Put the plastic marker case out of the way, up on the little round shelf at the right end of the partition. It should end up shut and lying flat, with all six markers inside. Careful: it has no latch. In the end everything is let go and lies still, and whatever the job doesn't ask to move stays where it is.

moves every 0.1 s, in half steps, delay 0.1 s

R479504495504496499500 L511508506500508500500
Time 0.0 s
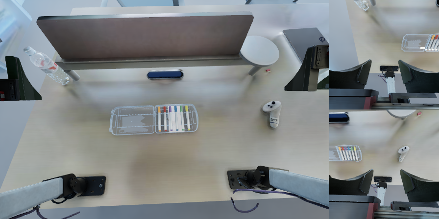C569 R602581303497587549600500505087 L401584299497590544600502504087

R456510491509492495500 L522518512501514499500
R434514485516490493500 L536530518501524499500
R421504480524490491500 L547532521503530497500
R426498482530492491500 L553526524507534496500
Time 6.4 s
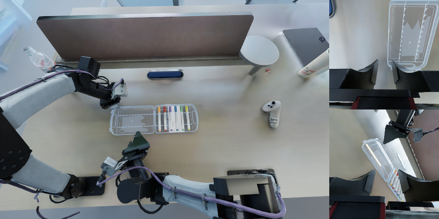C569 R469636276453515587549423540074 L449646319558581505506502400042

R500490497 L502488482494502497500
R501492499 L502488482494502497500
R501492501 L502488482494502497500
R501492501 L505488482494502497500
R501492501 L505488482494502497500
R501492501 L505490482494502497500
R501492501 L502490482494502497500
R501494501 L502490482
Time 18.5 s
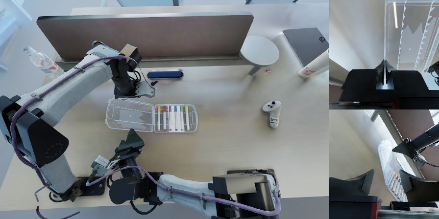C569 R463631279453511587555427539083 L458636319503600500501500400002

R479564539497494476500 L472470485500492506500
R482556536496494479500 L475470485500492506500
R485554533498494480500 L476470484500494506500
R485558536498494480500 L476470484500494506500
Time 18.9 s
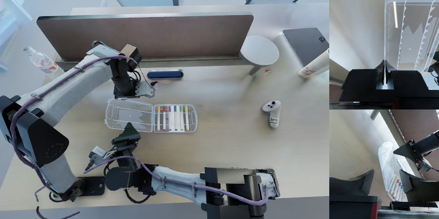C569 R460632285453512588554426539083 L458636319503600500501500400002

R493564531496494479500 L475470485498492504500
R498562521496494479500 L474470484500492506500
R498560510498494480500 L475470485500492506500
R497550506498494483500 L476470484498494504500
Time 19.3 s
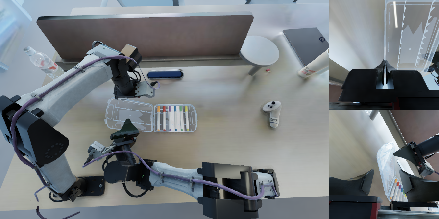C569 R458633288454513588554425539083 L458636319503600500501500400002

R497542506498496486500 L474470484498492504500
R498536504499496487500 L475470485500492506500
R498532504499496490500 L476470484500494506500
R501528504499498490500 L476470484498494504500
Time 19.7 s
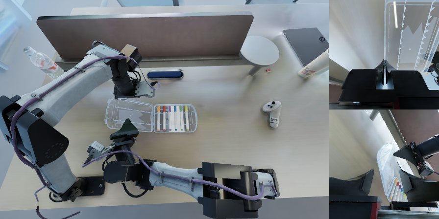C569 R458632288453512588554425539083 L458636319503600500501500400002

R501522504499498493500 L475470485498492504500
R500522506499498493500 L475470485500492506500
R501522507499498493500 L476470484500494506500
R501522507499498493500 L476470484498494504500
R501522507499498493500 L475470485498492504500
R500522506499498493500 L475470485498494504500
R500522506499498493500 L476470484500494506500
R501522504499498493500 L476470484498494504500
R500522503499498493500 L476470484498494504500
R500522503499498493500 L476470484498494504500
R500522503499498493500 L476470484498494504500
R501522504499498493500 L476470484500494506500
R501522504499498493500 L476470484498494504500
R500522503499498493500 L476470484498494504500
R500522503499498493500 L476470484498494504500
R500500500500500500500 L500500500500500500500
hold
hold
L496498501
L496498501
R500500500 L496498501
L496498501
L496498501
L496498501
L496498501
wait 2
R501502510500500497496
R504504519502500493500
R505506526502500490491
R506508533503500486493
R505510534505500485490
